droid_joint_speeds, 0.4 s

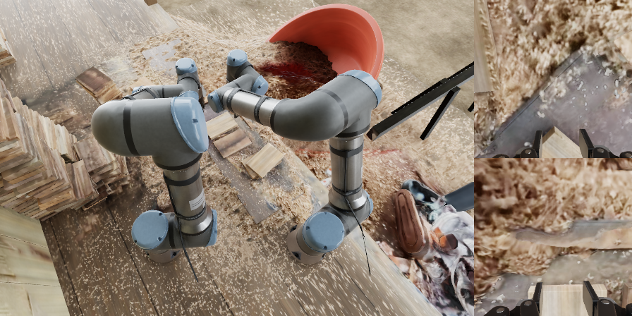R joints -53 -119 -93 -58 92 93, 582 19 40, -2 3 -100, -83 -56 0, 44. L joints -84 -106 -112 -54 86 -73, 532 171 41, -2 -7 -100, 98 -20 0, 42. Camera -181 16 984, 48 -2 -88, 1 -100 2

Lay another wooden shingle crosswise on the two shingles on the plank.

[0.09, 0.00, 0.01, -0.01, 0.01, 0.06, 0.11, 0.10, 0.07, -0.07, 0.00, 0.00, 0.06, 0.52]
